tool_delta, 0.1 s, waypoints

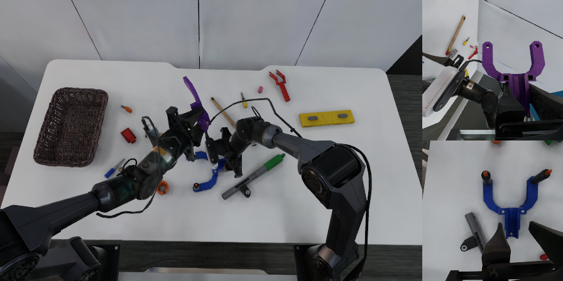R 62 848 309, -26 96 -7, -25 0 97, 56. L -12 605 335, 58 15 80, -26 -89 36, 36. Camera 903, 2 91 41, 100 -3 0

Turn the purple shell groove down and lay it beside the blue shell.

R501500500500500501501 L498502499498498499464
